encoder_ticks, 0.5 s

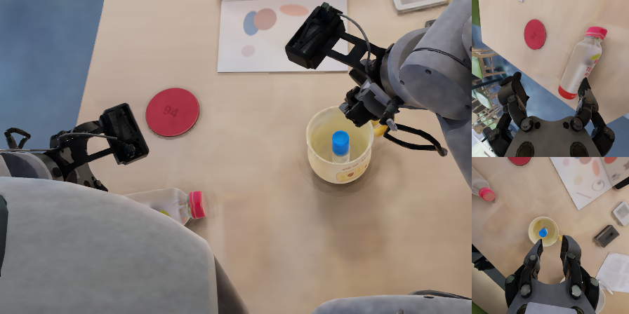R joints -76 -43 78 -116 -38 -28 77, 389 -230 168, 31 37 -88, 83 -56 6, 36. L joints 96 -69 -59 -130 97 -28 -72, 305 109 126, 50 -19 -85, -82 -43 -39, 101. Camera -5 -200 867, 40 16 -90, 6 -99 -14
1187,1561,2940,724,1618,1731,2926,36,3141,1261,1375,565,3156,1732,1230,101

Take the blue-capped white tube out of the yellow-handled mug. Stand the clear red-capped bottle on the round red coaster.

1279,1605,2805,769,1650,1690,2935,36,3134,1265,1477,578,3210,1691,1191,100
